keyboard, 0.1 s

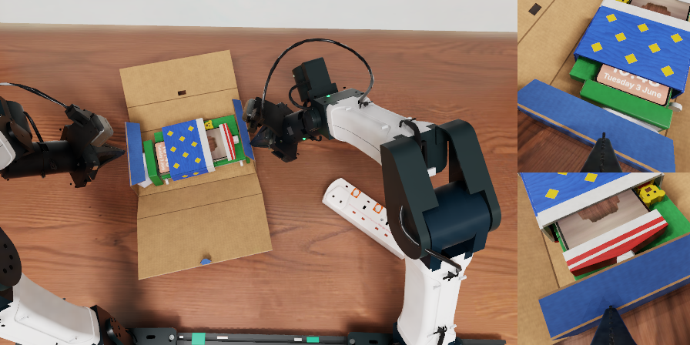R -9 680 355, -73 68 6, 11 3 99, 0. L -286 646 315, 64 66 40, 55 -3 -84, 0. Camera 750, -1 92 39, 100 1 0

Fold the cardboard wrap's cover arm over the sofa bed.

R> a1 s2 L> a8 r1 w7 k1 q2 l1
